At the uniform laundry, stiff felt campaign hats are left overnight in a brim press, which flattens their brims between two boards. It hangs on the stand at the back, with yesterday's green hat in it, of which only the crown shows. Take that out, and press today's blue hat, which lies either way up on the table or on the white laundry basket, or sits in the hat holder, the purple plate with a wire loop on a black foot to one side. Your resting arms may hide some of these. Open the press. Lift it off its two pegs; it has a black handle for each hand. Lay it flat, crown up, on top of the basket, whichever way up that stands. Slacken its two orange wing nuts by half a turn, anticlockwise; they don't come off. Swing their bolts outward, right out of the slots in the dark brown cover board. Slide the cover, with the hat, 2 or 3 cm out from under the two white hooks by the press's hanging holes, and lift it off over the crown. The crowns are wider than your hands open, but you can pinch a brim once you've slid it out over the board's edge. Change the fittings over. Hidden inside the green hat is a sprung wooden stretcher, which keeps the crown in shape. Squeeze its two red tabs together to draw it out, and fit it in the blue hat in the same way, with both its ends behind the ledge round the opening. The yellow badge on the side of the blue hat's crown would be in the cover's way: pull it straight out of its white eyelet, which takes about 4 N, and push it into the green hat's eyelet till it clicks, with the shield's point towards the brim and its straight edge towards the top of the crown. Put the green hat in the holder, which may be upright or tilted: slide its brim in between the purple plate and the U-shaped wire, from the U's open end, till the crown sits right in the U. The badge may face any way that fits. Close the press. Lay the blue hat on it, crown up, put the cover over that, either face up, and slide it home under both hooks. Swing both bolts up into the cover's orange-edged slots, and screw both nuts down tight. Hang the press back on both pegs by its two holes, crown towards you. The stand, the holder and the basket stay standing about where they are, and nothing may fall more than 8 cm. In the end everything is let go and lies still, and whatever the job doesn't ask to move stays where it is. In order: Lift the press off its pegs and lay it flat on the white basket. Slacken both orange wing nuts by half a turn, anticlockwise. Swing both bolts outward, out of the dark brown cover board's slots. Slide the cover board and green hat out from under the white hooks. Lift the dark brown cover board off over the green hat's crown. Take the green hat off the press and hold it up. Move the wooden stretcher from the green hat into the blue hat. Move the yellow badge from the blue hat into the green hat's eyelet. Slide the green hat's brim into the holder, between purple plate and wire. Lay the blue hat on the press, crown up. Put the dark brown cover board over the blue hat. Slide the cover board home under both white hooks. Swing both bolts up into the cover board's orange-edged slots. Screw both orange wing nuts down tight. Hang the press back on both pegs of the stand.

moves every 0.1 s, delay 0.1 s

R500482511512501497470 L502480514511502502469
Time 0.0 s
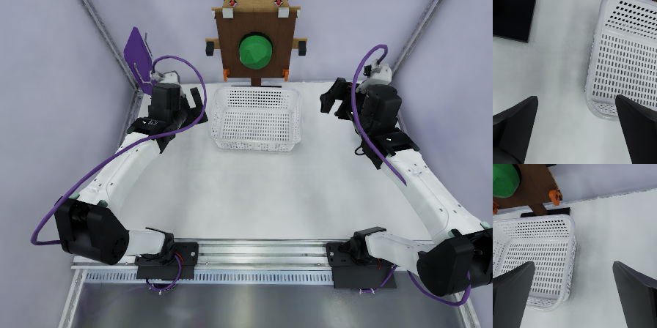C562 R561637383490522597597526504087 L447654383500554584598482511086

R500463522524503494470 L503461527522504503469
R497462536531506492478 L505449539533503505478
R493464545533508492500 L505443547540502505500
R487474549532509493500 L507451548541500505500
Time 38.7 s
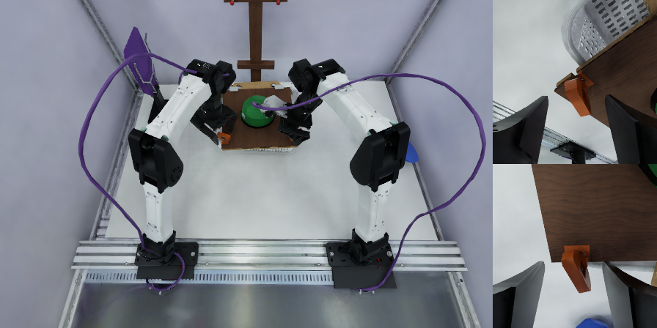C562 R532671371466594500512504599064 L472669371488599511572501570063

R503492508502576497500 L502496509510576506500
R505496506500576497500 L503494508511576504500
R506497504498576498500 L506492508511577501500
R506496503498576498500 L509493507510577499500
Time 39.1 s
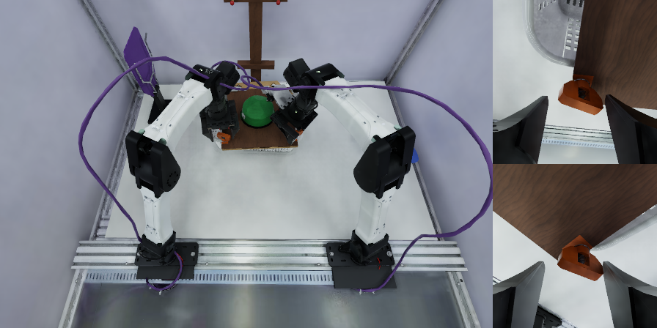C562 R533670371481596518572501569064 L472670371497598521600502508063

R506496503498576499500 L509495506510577498500
R505496504497576499500 L510496505509577496500
R505501504495576499500 L510497502508578495500
R506505502493576500500 L509496501507577493500
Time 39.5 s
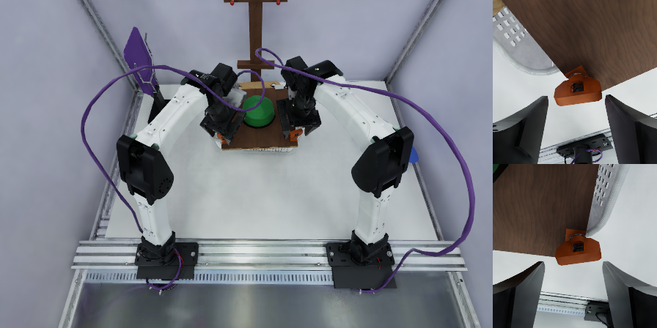C562 R533667371496597524600502507064 L473669370514597521581501441063

R506506500493576500500 L507496499505577492500
R508505500493576501500 L504496496503576491500
R509503502495573502500 L502496494501573491500
R510503502495570502500 L504496495500570491500
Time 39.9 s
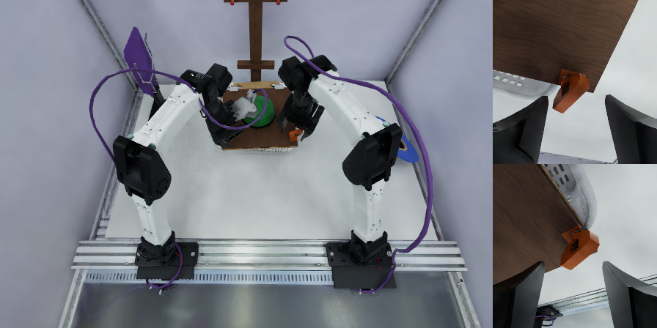C562 R532668371508599515582502443064 L473669369530595508524500403063

R511504502496556501500 L506501501499555492500
R510503504498542500500 L505506503497540495500
R508504503498526500500 L504507501496524496500
R507504503498515499500 L503504499496514497500
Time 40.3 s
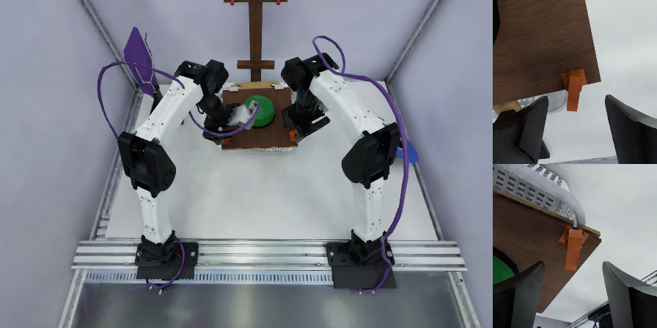C562 R532667371511599508544502410064 L474667370535593493474502403063

R507504503498508499500 L503503497497507497500
R507504502498505499500 L503502498497504497500
R506505502499503499500 L503503499497502497500
R506505502498503499500 L503503499497501497500
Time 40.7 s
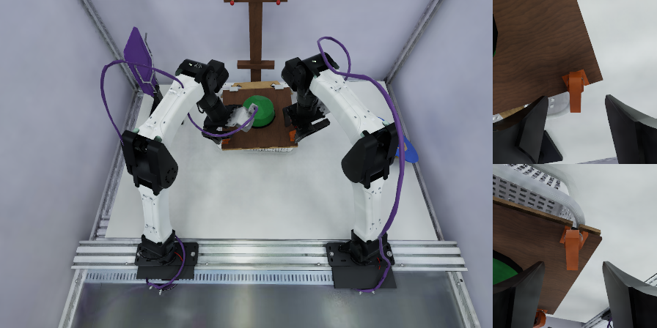C562 R533667371512599507537502407064 L474667370535593490466502406063

R506505502 L503503500497500498500
R504504501 L502503501
R502503500 L501502501
hold
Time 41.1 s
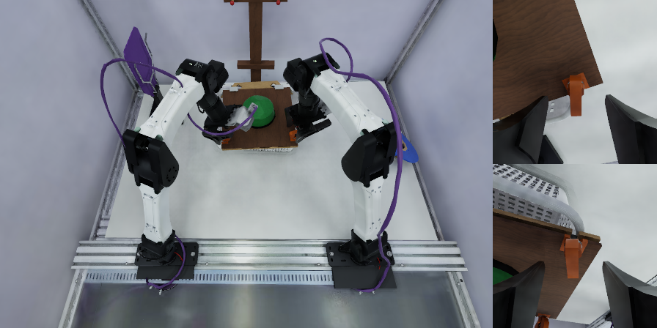C562 R534669372513599505534500406064 L475668370536592487465501406063

R499498499
R499498499
R499498499
R500498499
R500498500
R500498500
R500498500
R500498500
R500498500
R500498500
R500498500
R500498500
R500498500
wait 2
R500498500501500500460 L500500500500500500460
R500498500501500500460 L500499500500500500460
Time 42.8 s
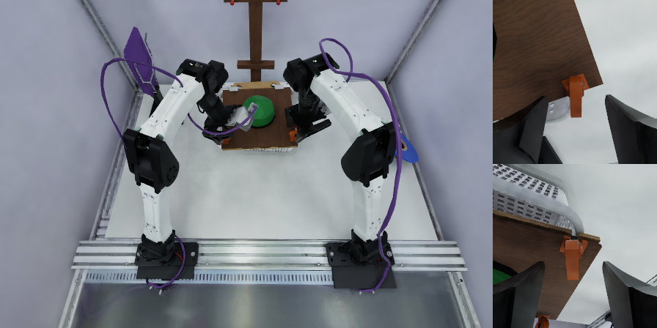C562 R534669372513599504534500406059 L475668370537592487466500406058

R500499500501500500460 L500500500500500500460
R501499500501500500482 L500500500500500500483
R501499500501500500487 L500499500500500500487
hold
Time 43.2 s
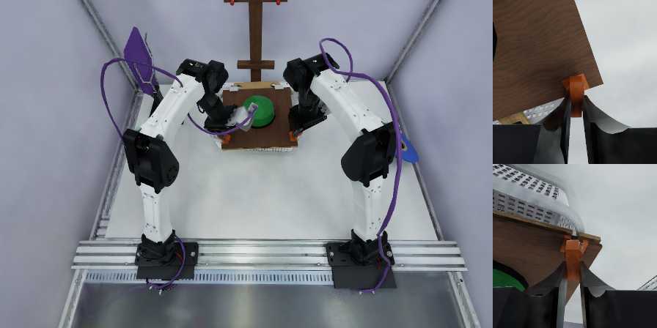C562 R534669372513599505534500406012 L475668370537592487466500406012

hold
hold
L500500500500500500505
hold
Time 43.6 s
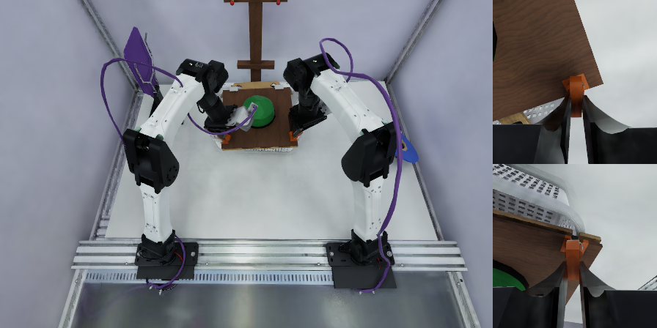C562 R534669372513599505534500406012 L475668370537592487466500406012

hold
R501499499500498499500 L501500502501498500500
R501499499500496499500 L501500504501496500500
R501499500500482499500 L502499507501482499500
R501499500500468499500 L503499511502468499500
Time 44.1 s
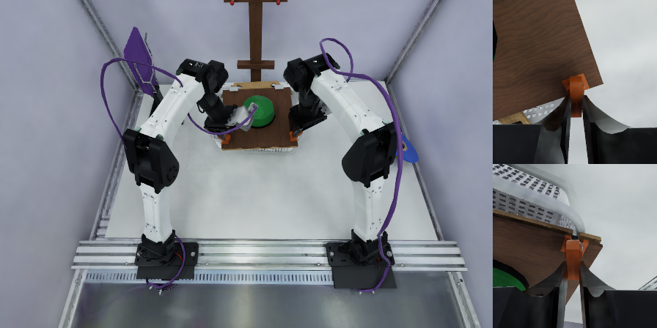C562 R534669372513599505535501406012 L475668370537592487467500406012

R501499501500452498500 L502499511502450498500
R500498501500441498500 L502498512503438498500
R500498502500435498500 L500498512503431498500
R499498503500432498500 L498498511503428499500
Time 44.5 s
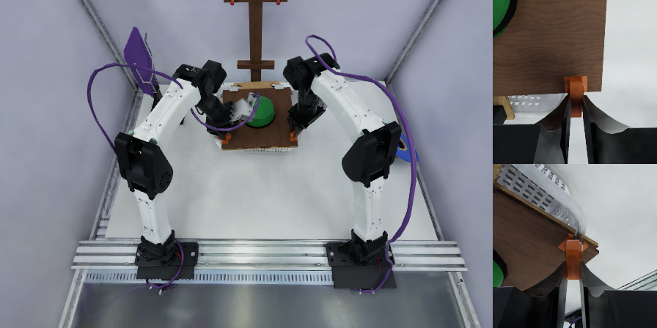C562 R534669372510599510568501426012 L475668371540592502507499400012

R498499503500433498500 L495499510503427500500
R497499503500435498500 L493499509503426501500
R496501503500447498500 L491500507503426501500
R495502504500458499500 L490501506503426501500
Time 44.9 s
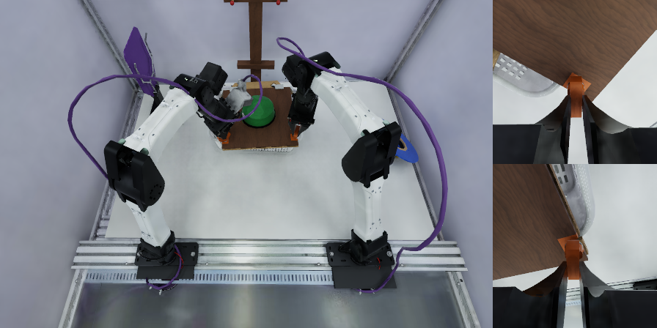C562 R534667372503599514597501476012 L475667371531592524565498424012

R495503504500474499500 L489502504503429501500
R495503505499486500500 L489502503503432501500
R495503505499492500500 L492502502503446502500
R495503504499495500500 L494502502503460503500
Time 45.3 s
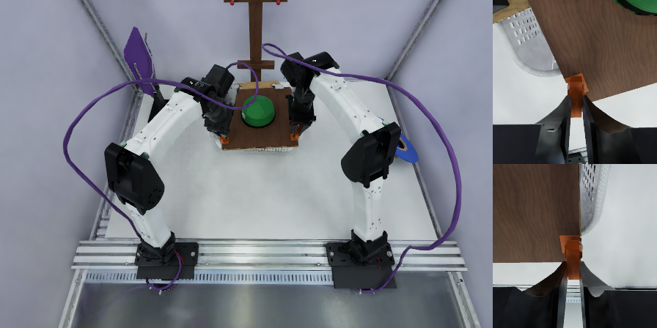C562 R534667372500599515600500499012 L474667372512592537597498475012

R495504504499496500500 L495502502502475504500
R495505503499497500500 L495503503502485504500
R495505503 L495503504502491504500
R495505503 L495503504503494504500
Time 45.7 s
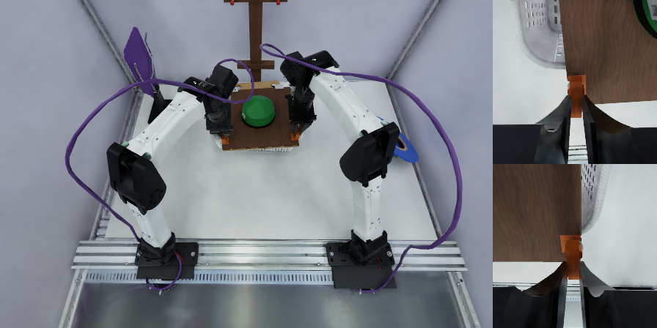C562 R535667372500599514600499502012 L474667371503592539600497498012

R495504503 L495504504502495505500
R496502503 L495503504502497505500
R497501502 L496503503502498504500
R498500502 L497501503502499503500
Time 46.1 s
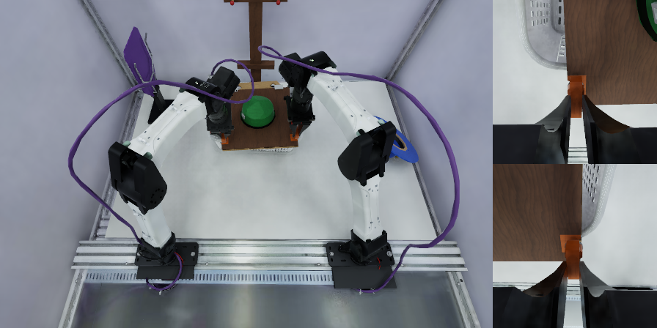C562 R534668372501599513600499503012 L474667372499592540600499503012

R498500502 L497501503
R498500502 L497501503
R498499502 L497501502
R499500502 L498501502
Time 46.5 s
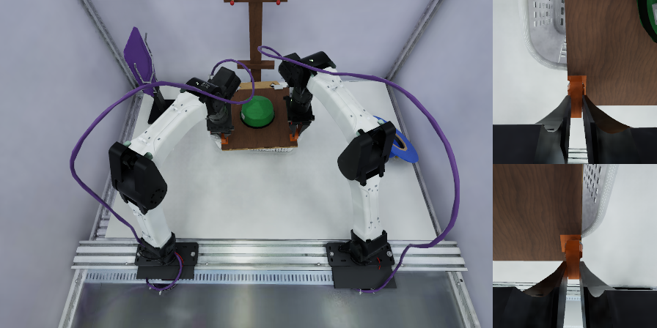C562 R534668372500599513600499503012 L473667372498591540600501503012

R500500502 L499501502
L499502501
hold
hold
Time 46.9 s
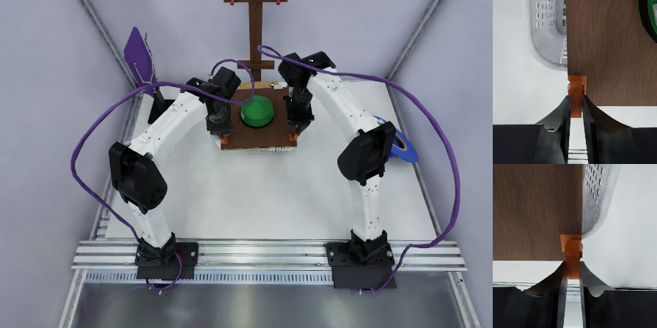C562 R533668372500599513600500504012 L473667372497591541600502504012

hold
hold
hold
hold
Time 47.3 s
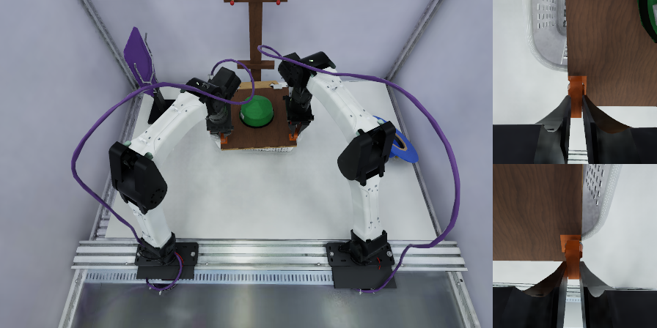C562 R533668373500599513600500504012 L473667372496591541600502504012

hold
R503503505500502500531 L497504503500503499530
R504507510500503500531 L493508507500505499530
R509505512501503500524 L490505504498505499524
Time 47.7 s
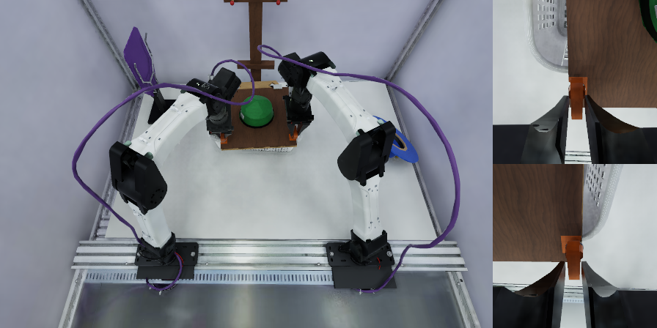C562 R533668373499599514600500504029 L472669372496591541600503503028

R512503509501502500500 L488497502498504497500
R520504509504501500500 L485493500496503496500
R525505508507501499500 L480494497492503495500
R528507502509500499500 L475498498491502496500
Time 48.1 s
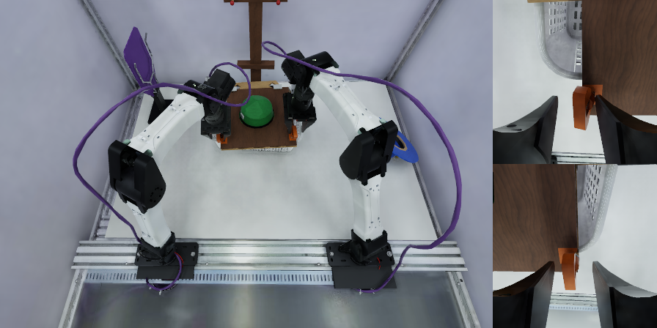C562 R535670377498598517600502501042 L468671374496592539600505500042

R527502503512499500500 L471501498489501496500
R526505501511499499500 L480505498490502496500
R525512501507499497500 L490508497491503494500
R519514500503499496500 L499507497494503494500
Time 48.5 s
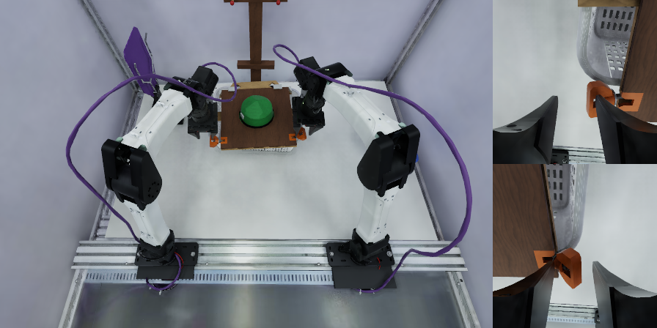C562 R542672376496596526600504500042 L457672375493594533600506503042

R515514498500499496500 L500508497495502495500
R513512496498499496500 L500507495495501496500
R513512495497500496500 L500507494495501497500
R514507494495500495500 L499501492494501497500
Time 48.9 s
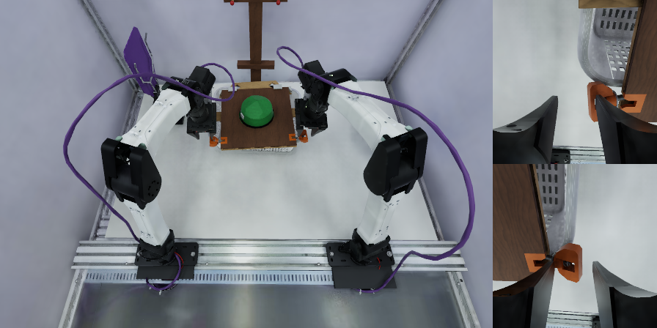C562 R543673376496595530600504501042 L457673375496595532600504502042

R514502492494500495500 L499496491494501498500
R515496493494500495500 L498490491494501498500
R517490493495500495500 L496483492494501498500
R516488496496500496500 L496480493495501497500
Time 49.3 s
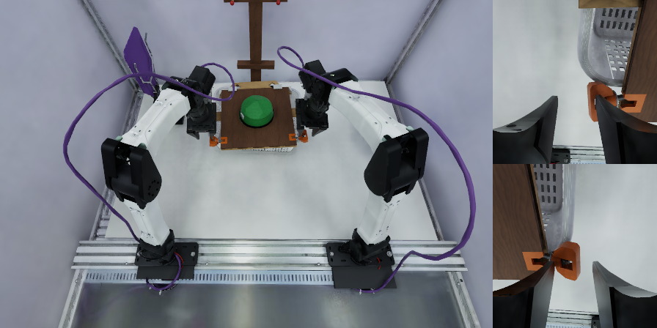C562 R544672375496595530600504501042 L457673375496595531600504501042

R512489498497500497500 L495478495497501497500
R510494497496499497500 L499482497498501496500
R508498496496499497500 L503486497498501496500
R507502495496499497500 L504489497499501495500
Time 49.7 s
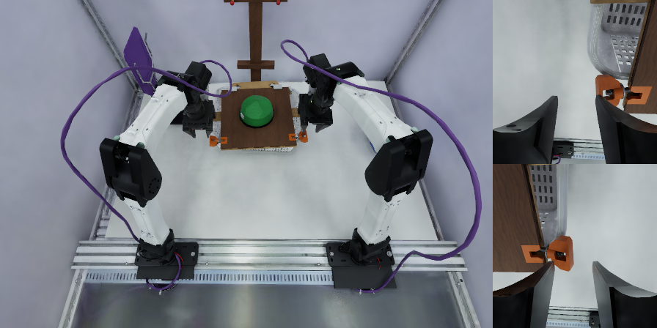C562 R546668376497595531600503500042 L454670374495596529600505502042

R507504495495499497500 L505491498499501495500
R507504496496499497500 L505492498499501495500
R507504496496499497500 L505492498499501495500
R505504497496500497500 L506493498499501495500
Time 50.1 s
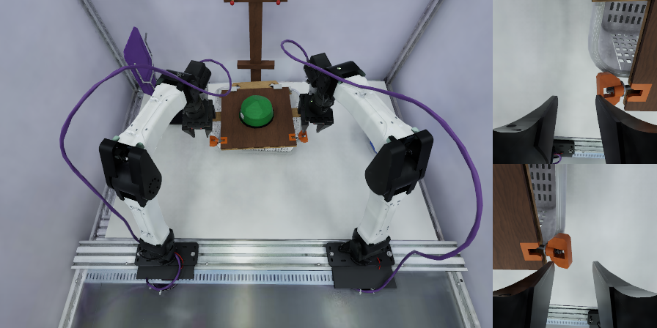C562 R546667375497595530600502501042 L454669374495596528600505501042

R504504499497500498500 L506494499499501496500
R502504500 L504497499
R501503499 L503499499
hold
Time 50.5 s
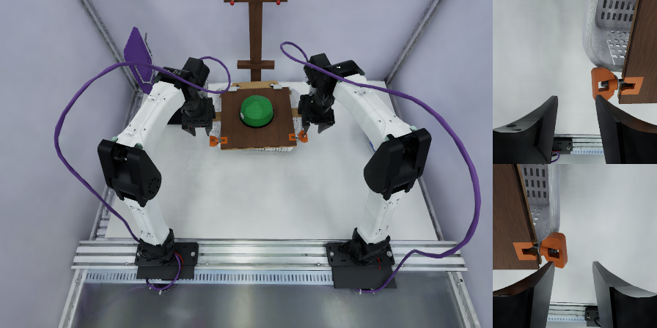C562 R548668375499596527600500501042 L455667374498596528600502501042

L500502500
hold
hold
hold
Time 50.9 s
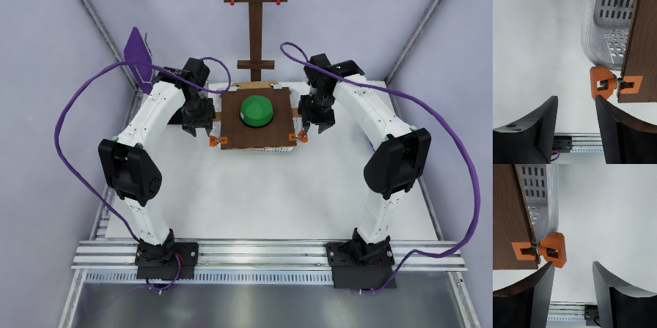C562 R548668375499596527600500501042 L455667374499596527600501500042

hold
R500491507511499501460 L498490507512501500460
R501481513521498502460 L496480514523502499460
R491471517529488508472 L504471521532511496471
R480456521535479515500 L514458527539520492500
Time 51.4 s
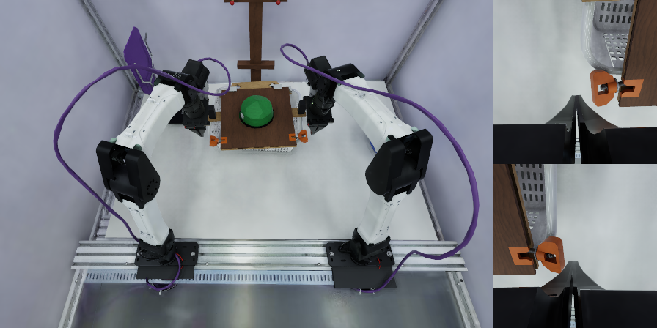C562 R549669375499595532600500502000 L455668374500595532600501499000

R460450535539469520500 L534454538541529486500
R444453546538462523500 L551458544538536481500
R435466561535461521500 L564470553534540480500
R433477569533461519500 L570478558531542481500
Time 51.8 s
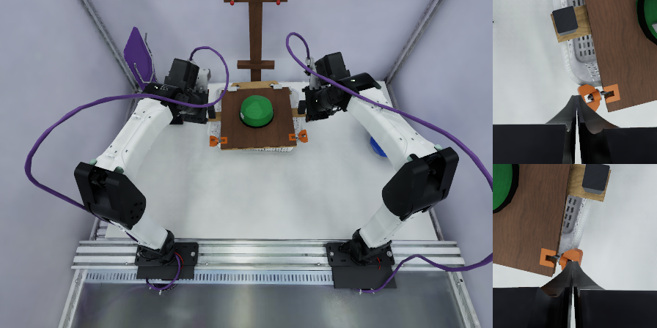C562 R540658383475579556596510528000 L461657382521578559597493475000

R436491576532462516500 L570489565530541484500
R439496580533462514500 L567499570530540487500
R445491568536463513500 L559501567533537489500
R450484554538463512500 L550497561536535489500
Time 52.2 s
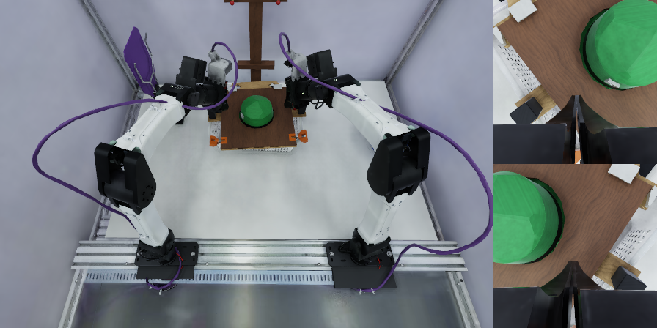C562 R525664403447562558580513559000 L479661399552561559580489441000

R456488536531472510500 L539499546530525491500
R461494527524480508500 L533503535523516493500
R469499513516488506500 L526501517516509495500
R476501503511492505500 L521497503511506496500
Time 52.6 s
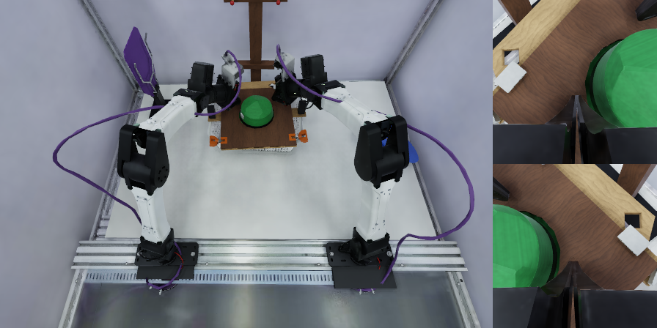C562 R516669414432547556565504576000 L488670412567548557566497425000

R480495488508494504500 L516491489509504496500
R482494477506494504500 L514492477506504497500
R486491470505495503500 L511490470505503497500
R488490464503495503500 L511490465503503498500
